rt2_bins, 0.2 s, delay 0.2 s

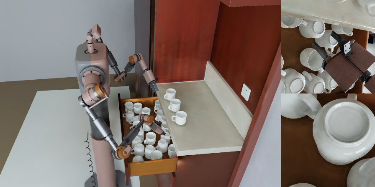R 463 -174 124, 56 29 -77, 46 -89 0, 78. L 453 19 375, 35 -58 -74, 6 -78 63, 78. Camera 111 -1554 1440, 12 82 -56, 99 -14 0

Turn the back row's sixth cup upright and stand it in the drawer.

0 128 123 129 128 126 130 1 128 128 128 128 128 128 0
